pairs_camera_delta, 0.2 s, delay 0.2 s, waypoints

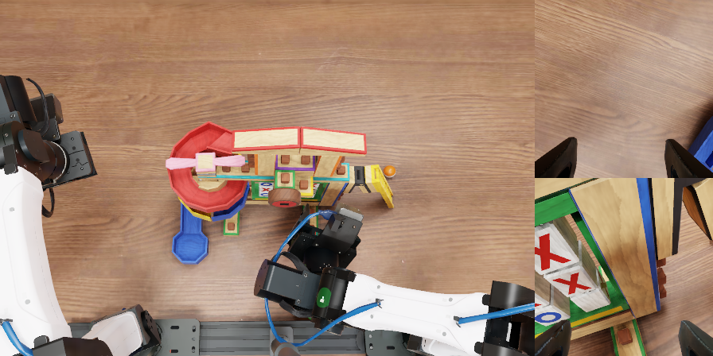R 101 70 817, 12 -65 75, 94 33 13, 65. L -317 -22 726, -10 1 99, 95 -30 10, 53. Camera 910, 2 -31 -95

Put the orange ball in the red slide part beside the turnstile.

R: position x=-2 y=+7 z=-4 rotation rx=+0.6 ry=-1.3 rz=+1.0 grip=-1 | L: position x=+0 y=+0 z=+0 rotation rx=+0.2 ry=+0.4 rz=+0.7 grip=+1
